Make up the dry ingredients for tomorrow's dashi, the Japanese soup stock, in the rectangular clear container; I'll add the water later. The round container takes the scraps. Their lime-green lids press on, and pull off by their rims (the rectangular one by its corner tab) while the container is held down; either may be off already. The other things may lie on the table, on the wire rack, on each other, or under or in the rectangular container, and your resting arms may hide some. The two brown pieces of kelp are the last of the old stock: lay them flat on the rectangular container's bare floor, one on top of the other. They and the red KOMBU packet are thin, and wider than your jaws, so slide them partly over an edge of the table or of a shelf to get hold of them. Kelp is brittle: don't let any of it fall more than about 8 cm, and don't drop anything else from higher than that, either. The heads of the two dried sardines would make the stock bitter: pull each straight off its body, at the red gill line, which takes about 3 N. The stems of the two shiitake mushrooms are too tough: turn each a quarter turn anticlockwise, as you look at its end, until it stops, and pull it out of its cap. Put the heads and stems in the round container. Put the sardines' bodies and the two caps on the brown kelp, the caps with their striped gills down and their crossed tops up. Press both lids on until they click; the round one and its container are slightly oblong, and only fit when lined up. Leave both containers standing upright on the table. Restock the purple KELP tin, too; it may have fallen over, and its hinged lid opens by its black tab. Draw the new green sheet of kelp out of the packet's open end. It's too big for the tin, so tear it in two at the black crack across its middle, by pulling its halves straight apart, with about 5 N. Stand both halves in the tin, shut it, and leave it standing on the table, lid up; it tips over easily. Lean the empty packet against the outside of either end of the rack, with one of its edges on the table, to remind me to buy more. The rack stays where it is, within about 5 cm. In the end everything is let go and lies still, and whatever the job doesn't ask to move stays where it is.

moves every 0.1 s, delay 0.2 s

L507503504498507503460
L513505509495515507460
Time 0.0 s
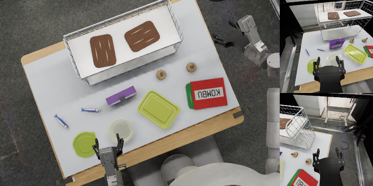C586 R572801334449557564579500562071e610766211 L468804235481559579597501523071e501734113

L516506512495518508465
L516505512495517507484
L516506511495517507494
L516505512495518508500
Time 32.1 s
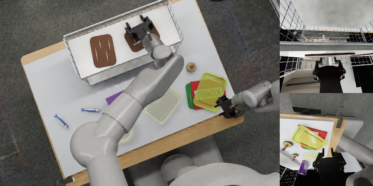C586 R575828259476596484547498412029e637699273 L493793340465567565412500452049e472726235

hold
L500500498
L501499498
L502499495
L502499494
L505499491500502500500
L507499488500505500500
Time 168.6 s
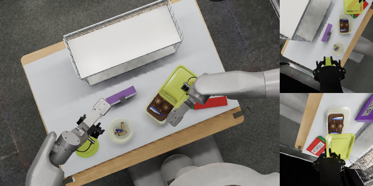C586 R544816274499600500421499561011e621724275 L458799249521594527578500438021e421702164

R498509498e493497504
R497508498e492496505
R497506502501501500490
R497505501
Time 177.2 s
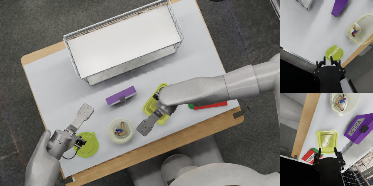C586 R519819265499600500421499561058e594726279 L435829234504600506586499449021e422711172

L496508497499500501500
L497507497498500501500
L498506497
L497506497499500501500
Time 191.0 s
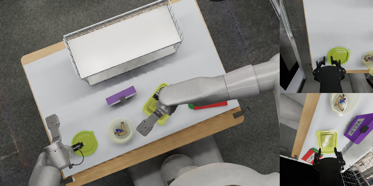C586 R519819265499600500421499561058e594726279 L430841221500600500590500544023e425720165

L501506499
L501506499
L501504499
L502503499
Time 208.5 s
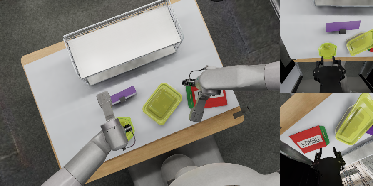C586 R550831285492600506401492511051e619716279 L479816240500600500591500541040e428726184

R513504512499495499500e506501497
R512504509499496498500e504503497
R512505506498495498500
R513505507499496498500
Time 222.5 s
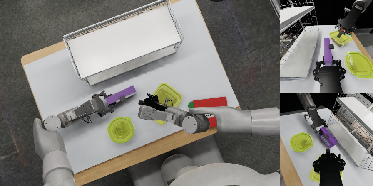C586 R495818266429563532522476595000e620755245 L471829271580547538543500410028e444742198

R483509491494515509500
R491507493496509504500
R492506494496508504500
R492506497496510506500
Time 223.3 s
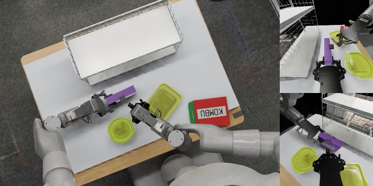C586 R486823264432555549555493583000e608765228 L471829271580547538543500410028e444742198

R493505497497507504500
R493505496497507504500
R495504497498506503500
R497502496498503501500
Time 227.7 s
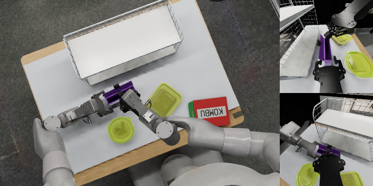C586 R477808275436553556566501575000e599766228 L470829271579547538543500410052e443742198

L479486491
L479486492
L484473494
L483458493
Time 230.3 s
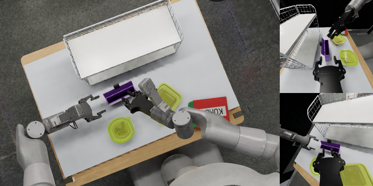C586 R484806271427557539564536568027e610765224 L460816266580547538543500410052e433733189

R523502494484503509500
R526504494485505509500e523494479
R529506491485505510500e524492475
R532508489484506510500
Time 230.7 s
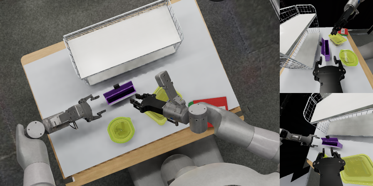C586 R492805269421554528560559554027e619763219 L460816266580547538543500410052e433733189

R535511489485507509500
R536512488487508509500
R524510492492505505500
R524511491492505504500
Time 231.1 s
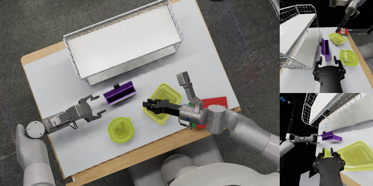C586 R504807265415546524552578534027e629759210 L460816266580547538543500410052e433733189

R529509491491507508500
R527513490492506505500
R528514490492507504500
R531510490492509507500
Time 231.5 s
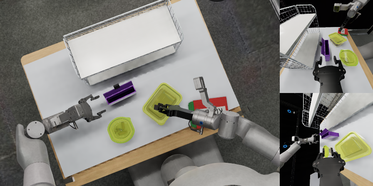C586 R514810261412541526546586520027e636754204 L460816266580547538543500410052e433733189

R530514489492508505500
R530514489493508505500
R532512490493510507500
R531514489493509505500e504488478
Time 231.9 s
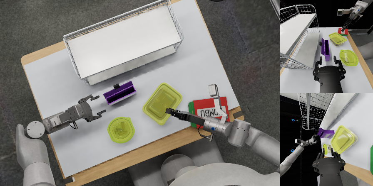C586 R523813258412536531540591507027e640749198 L460816266580547538543500410052e433733189

R530513488494510504500e502489477
R532511488494512505500
R530512488494510504500
R530513489495511504500
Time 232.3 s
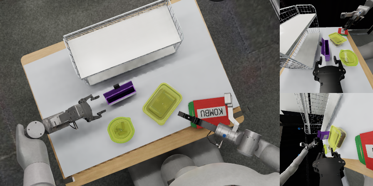C586 R537817254414530541530595493027e642744190 L460816266580547538543500410052e433733189

R532512490495513505500
R529512489495511503500
R529512489496512503500
R532512489497515503500
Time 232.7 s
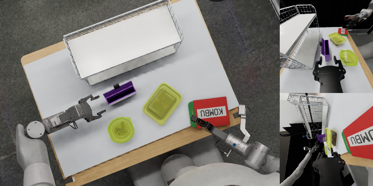C586 R549821250419527553521596482027e642741183 L460816266580547538543500410052e433733189

R527513489497512502500
R526513490497513502500
R531514491497516501500e481498477
R522511490498512500500e484498481
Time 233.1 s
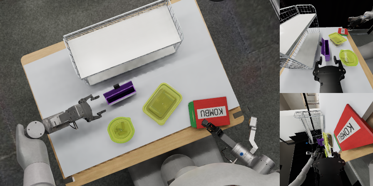C586 R560825247429526565513596476027e639738177 L460816266580547538543500410052e433733189

R521512491499513500500
R526514492499518500500
R526518490499520498500
R523517491500519496500
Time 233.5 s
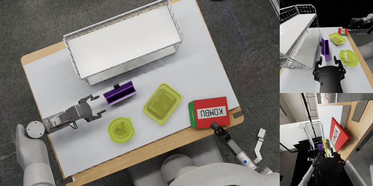C586 R570829244443526578506596472027e633738170 L460816266580547538543500410052e433733189

R513511495500512498500
R509509497500510498500
R513510498501512497500
R511510496501512497500
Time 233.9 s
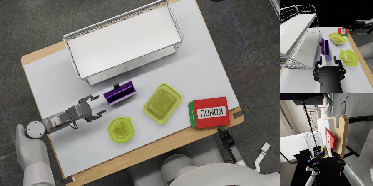C586 R578834241461528588503595471027e624740165 L460816266580547538543500410052e433733189

R506506499501507498500e496506504
R505505499500506499500e500506506
R504505499501505499500
R504505498501505499500
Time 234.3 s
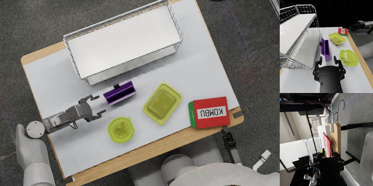C586 R583838240477529593503596471027e618742164 L460816266580547538543500410052e433733189

R505505499500506498500
R506505499500506498500
R505504499501506499500e498506506
R504503499501505499500e501506507
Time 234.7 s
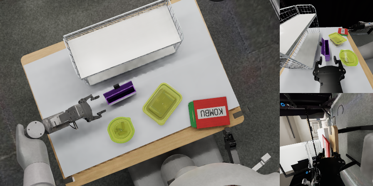C586 R585840239484529594503596471027e616744165 L460816266580547538543500410052e433733189

R499502501
hold
hold
hold
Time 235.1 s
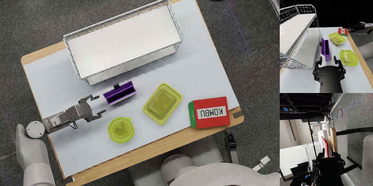C586 R586841239489528595502596472027e616746167 L460816266580547538543500410052e433733189

hold
R500501506
R499503511
R499503515
R499503516
R499503516e506506511
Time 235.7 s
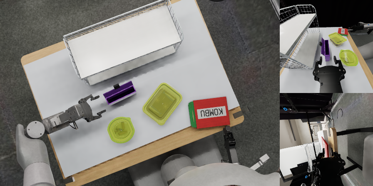C586 R586842242489528595502596472027e616747168 L460816266580547538543500410052e433733189

R499503516e507507512
R497501511500498500492
R498500505500499500492
R500500500500500500485
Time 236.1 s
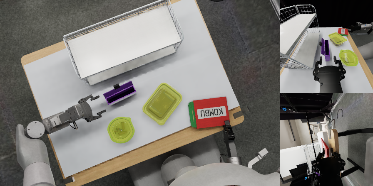C586 R586843246490528595502596472026e617749171 L460816266580547538543500410052e433733189

R500500500500500500487
R500502499499500500489
R500502499499500500492
R500501499499500500495
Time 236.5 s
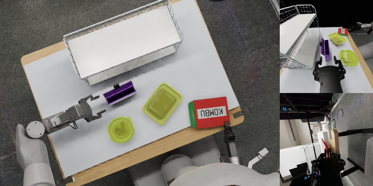C586 R586843247489528595502596472011e617749171 L460816266580547538543500410052e433733189

R500501499499500500495
hold
R500501498
R500501498
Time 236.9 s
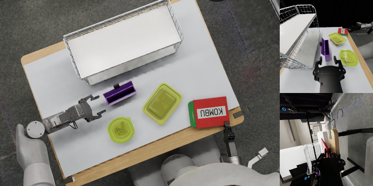C586 R585843247489529595502596471010e618749171 L460816266580547538543500410052e433733189

R501495498
R501490497
R501481497
R500476498
R500474498
R500474498
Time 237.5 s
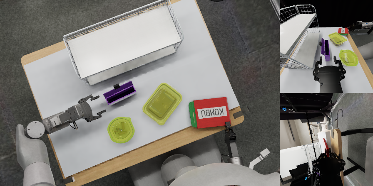C586 R586838246490530595502596470010e620745168 L460816266580547538543500410052e433733189

R500484498e512490498
R500494498e507498502
R500498501
R499498502
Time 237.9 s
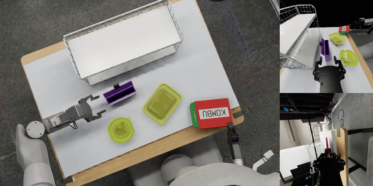C586 R586831246490530595502595470008e625740165 L460816266580547538543500410052e433733189

R499498501
R499498501
R499498501
R500498501
R500498501501500500495
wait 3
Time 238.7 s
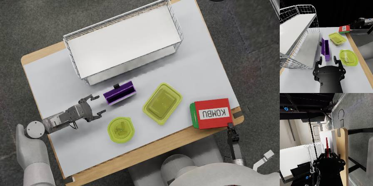C586 R586831246489530595503596471008e626739166 L460816266580547538543500410052e432732188

R492487506497496501504 L512494500505501502494
R485475511494491502500 L523487499510503505494
R485469511494489502500 L527485495510504506489
R484473511493490502500 L525485496511504505489
R480474513493491502500 L524486497511504504489
R478473516494490502500 L524487497511503503489
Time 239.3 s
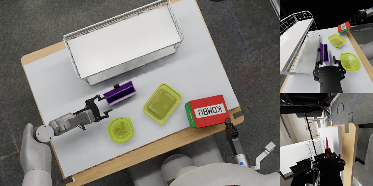C586 R580822250478537590504593463008e636733168 L469811266578548541539515409042e428728182

R487483510497494501500 L515492497506502502490
R485485511497495501500e508496505 L514493496506502501494
R479485514495493501500e508498508 L518491498510503502500
R475478521496492502500 L522489497512504501500
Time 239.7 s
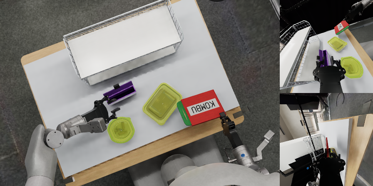C586 R573814255468544584506589456008e644729173 L476806265577545545534529411029e427725177

R484486514498495502500 L514492498507502500500
R483484516498495502500 L513493498507502500500
R478485517495494501500 L516491499511502501500
R473477523497493502500 L520490498512503500500
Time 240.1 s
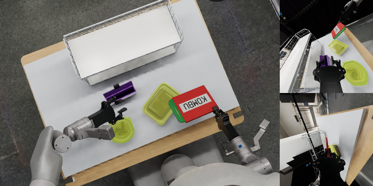C586 R566809260461547579508587452008e647729176 L483803265578541547531540414028e426725175

R483485516498495502500 L512494497507502500500
R483485516498495502500 L512494498507502499500
R478484518496493501500 L516491499510503499500
R473477524497492503500 L520490498511504498500
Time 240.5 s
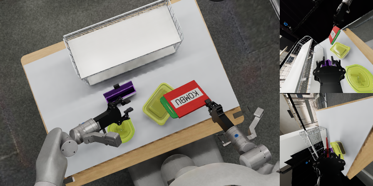C586 R557804267454553571512583445008e649732183 L489799264580534550527554420028e427726173

R483484517498495502500e496512510 L513493499507502499500e504509496
R483488516498494502500e494514511 L513494499507502499500e505510496
R480492516495493502500 L515493499509503498500
R481489520496493502500 L516492498509503497500
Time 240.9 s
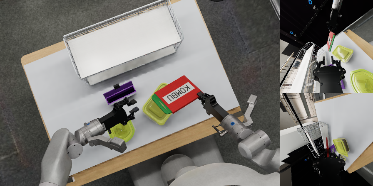C586 R549799272446557562516579441008e649737190 L494796264582527551524564427028e428728172

R484490517498494502500 L512494499507502499500
R491493511500497501500 L507498499504501499500
R493499508498496501500 L504499500
R492503506496495501500
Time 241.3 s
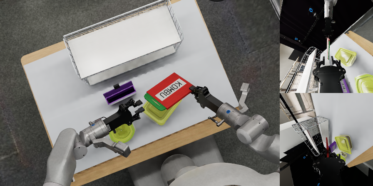C586 R542796278440559554519576438009e647742197 L499793264584519550523572434028e429731172

R494502509498496500500
R495501507499496501500
R495501506498497501500e492508501
R496501506498497500500e490509499
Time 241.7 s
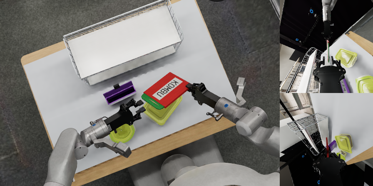C586 R539797279437561548522573436009e646745201 L500793263584518550523572435028e430731172

R494499506498498501500
R495501506498498501500
R496500504
R499499503
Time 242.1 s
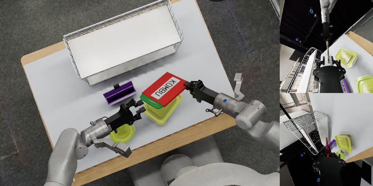C586 R537798281434562542524571434009e643748202 L500793263584518550523572435028e430731172

Re495503495
Re495503495
hold
hold
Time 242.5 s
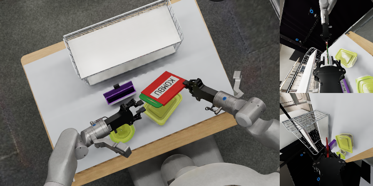C586 R537798282433562542525571434009e642749203 L500793263584518550523572435028e430732172

hold
L506502504
L510503508
L509502506
L507502505499500499500
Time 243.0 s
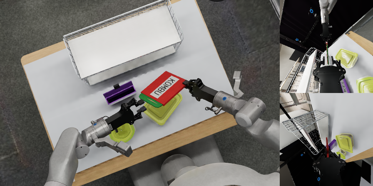C586 R537798282433562542524571434009e642749202 L501793265584518551524572435028e430732172

L507503505
L507502505
L505502504
L504501503
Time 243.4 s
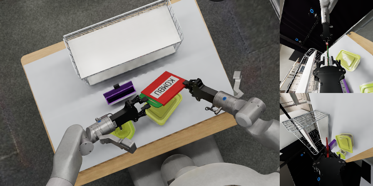C586 R537798282433562542524571434009e642749202 L505794267585517551524572435028e432734175

L504502502
L505501503
L505501503
L503501502
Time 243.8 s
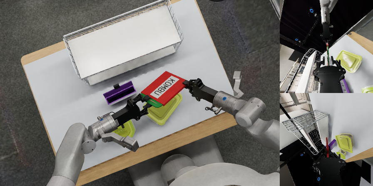C586 R537798282433562542524571434009e642749202 L506794268585517551525572435028e432735176

L501501501500500500495
L500501500500500500495
L500501500500500500495
L500500499500501500495
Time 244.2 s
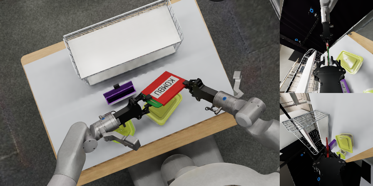C586 R537798282433562542524571434009e642749202 L507795269584517551525572435025e433736176

L501500499500501500495
L501500500500500500495
L500500500500500500495
L500501500500500500495
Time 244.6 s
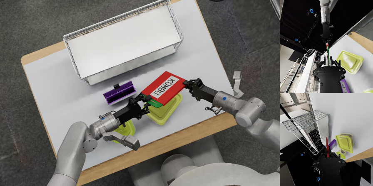C586 R537798282433562542524571434009e642749202 L507794269585517550524572435019e433736177

L500500499500500500495
L501500499500500500495
L500500499500500500495
L500500500499500500495
